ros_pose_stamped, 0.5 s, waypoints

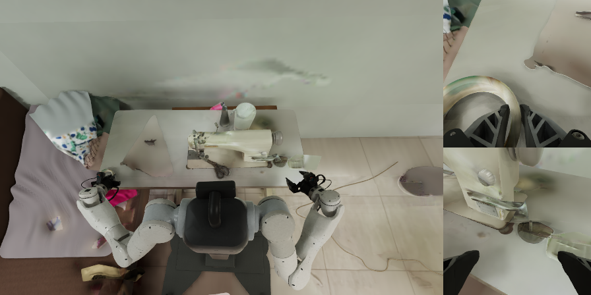R 260 -391 130, 75 35 -57, 42 -91 -1, 82. L 330 594 24, 75 -2 -67, -2 -100 0, 12. Camera -167 -18 1246, 48 -1 -88, -2 -100 -1
right_pose: {position: {x: 0.2595, y: -0.3912, z: 0.1297}, orientation: {x: -0.865, y: -0.188, z: -0.454, w: 0.102}}
right_gripper: {position: 0.0824}
left_pose: {position: {x: 0.3303, y: 0.5943, z: 0.0241}, orientation: {x: 0.912, y: -0.009, z: 0.409, w: 0.005}}
left_gripper: {position: 0.0116}

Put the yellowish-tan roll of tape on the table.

left_pose: {position: {x: 0.3303, y: 0.5934, z: 0.0152}, orientation: {x: 0.913, y: -0.009, z: 0.407, w: 0.005}}
left_gripper: {position: 0.0304}
